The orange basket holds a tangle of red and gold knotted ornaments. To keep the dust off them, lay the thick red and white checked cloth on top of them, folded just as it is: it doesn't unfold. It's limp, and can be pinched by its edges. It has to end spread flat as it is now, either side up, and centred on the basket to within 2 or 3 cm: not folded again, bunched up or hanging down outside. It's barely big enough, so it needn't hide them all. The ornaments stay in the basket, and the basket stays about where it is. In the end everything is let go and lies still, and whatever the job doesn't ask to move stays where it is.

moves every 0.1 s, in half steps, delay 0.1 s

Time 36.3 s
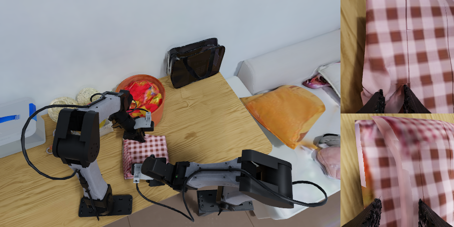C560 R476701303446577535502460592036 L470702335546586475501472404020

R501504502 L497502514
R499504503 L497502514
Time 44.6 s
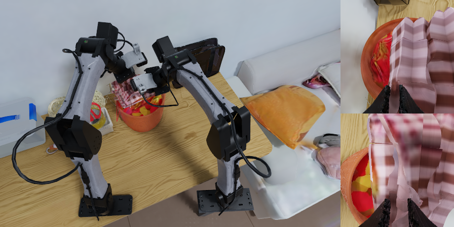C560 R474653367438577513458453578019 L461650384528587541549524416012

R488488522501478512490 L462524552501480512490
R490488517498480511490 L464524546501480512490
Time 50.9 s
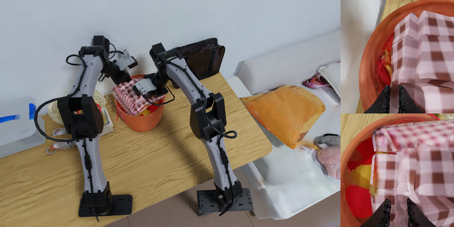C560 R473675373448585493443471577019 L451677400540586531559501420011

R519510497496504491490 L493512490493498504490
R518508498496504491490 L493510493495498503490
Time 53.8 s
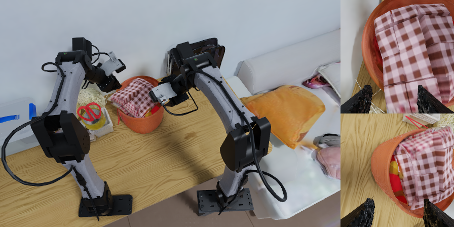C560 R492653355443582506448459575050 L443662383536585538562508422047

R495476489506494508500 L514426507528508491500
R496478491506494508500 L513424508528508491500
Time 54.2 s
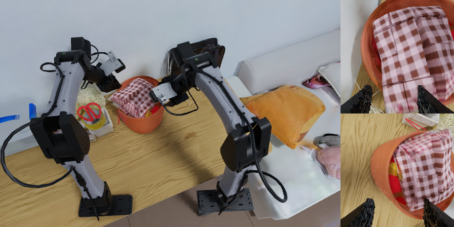C560 R491653354442581505448458574050 L443660382538584539561508421047

R498482494505498504500 L508454512519504497500
R499490498 L503476512511502498500
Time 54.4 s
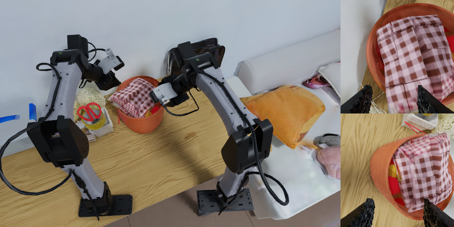C560 R491651353441580506448456573050 L444654382540581544560513421047

L501496512
R499502503 L498502508
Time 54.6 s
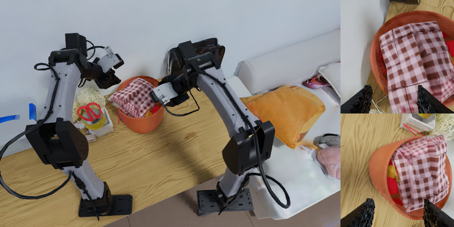C560 R491650353440580506448455572050 L445652382541579546560515421047

R499502503 L497506507
R499502503 L499510506
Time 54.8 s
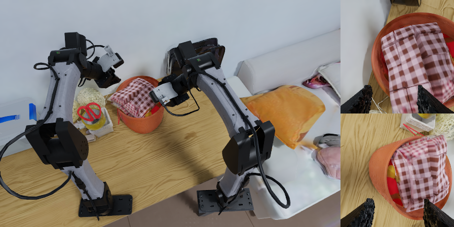C560 R491650353440580506448455572050 L445651383541578547560516421047

L498510504
L498510504
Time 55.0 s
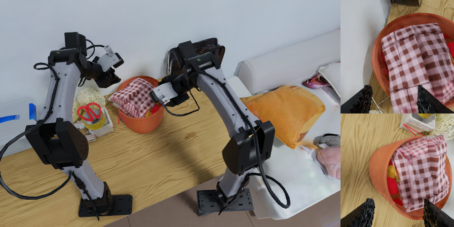C560 R491650353440580506448455572050 L445651383541578547560516421047

L498510504
L498512501
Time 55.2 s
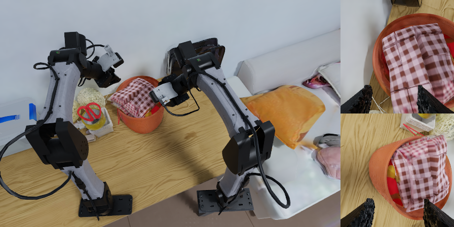C560 R491650353440580506448455572050 L445651383541578547560516421047

L498514501
L498512501
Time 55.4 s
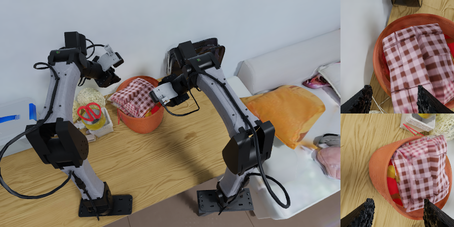C560 R491650353440580506448455572050 L445651383541578547560516421047

L499510498
L499506498
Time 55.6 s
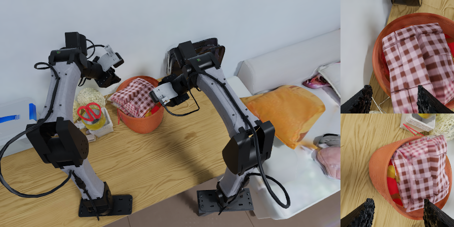C560 R491650353440580506448455572050 L445652383541579546560515421047

hold
hold
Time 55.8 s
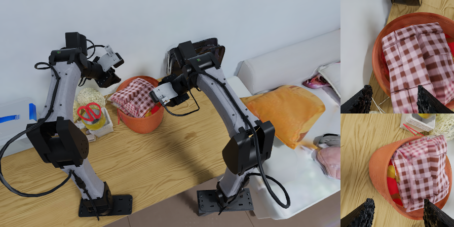C560 R491650353440580506448455572050 L445652383541579546560515421047

hold
hold
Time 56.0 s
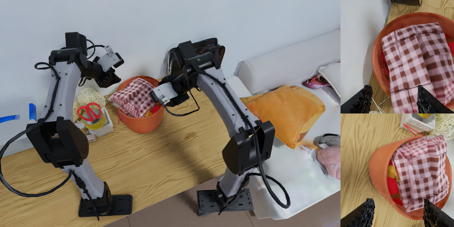C560 R491650353440580506448455572050 L445652383541579546560515421047

hold
hold
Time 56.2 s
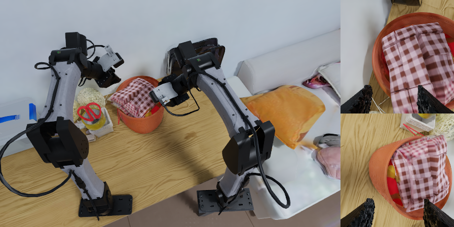C560 R491650353440580506448455572050 L445652383541579546560515421047

hold
hold
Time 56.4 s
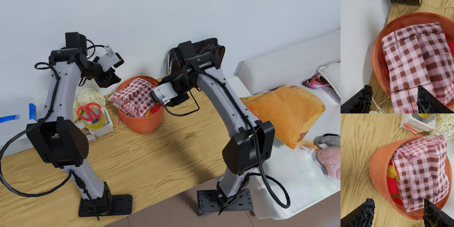C560 R491650353440580506448455572050 L445652383541579546560515421047

hold
hold
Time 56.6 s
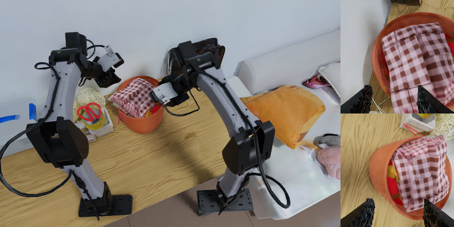C560 R491650353440580506448455572050 L445652383541579546560515421047

hold
hold
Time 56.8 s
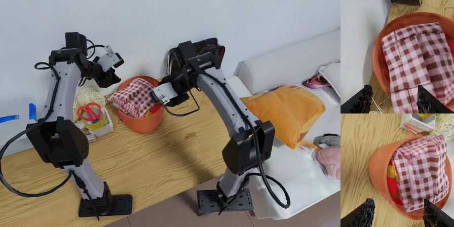C560 R491650353440580506448455572050 L445652384541579546560515421047

done
